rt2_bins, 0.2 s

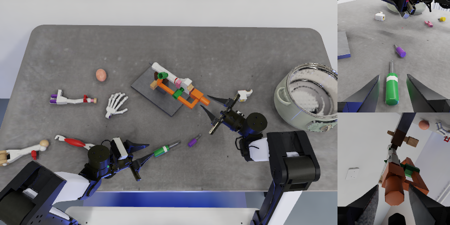R 414 -140 145, 61 79 1, -72 57 -39, 36. L 256 58 82, 45 -84 -29, -87 -48 6, 33. Camera -1 4 928, 43 -2 -90, 0 -100 2

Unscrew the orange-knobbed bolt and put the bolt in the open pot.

0 128 128 128 127 128 127 255 128 128 128 128 128 128 159
